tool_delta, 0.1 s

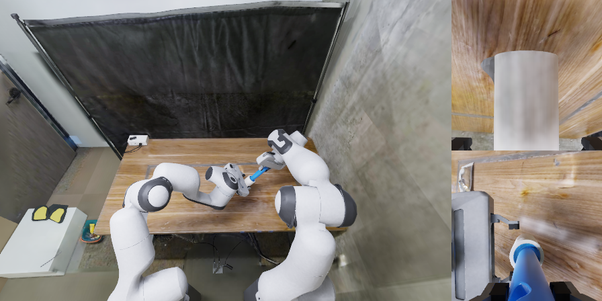R 228 919 623, -58 79 -19, 76 61 23, 29. L 134 1007 595, 73 65 22, -30 0 96, 77. Camera 1165, 1 77 64, 100 -2 0

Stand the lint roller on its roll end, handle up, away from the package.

R495507496484500500489 L504498453500506500501
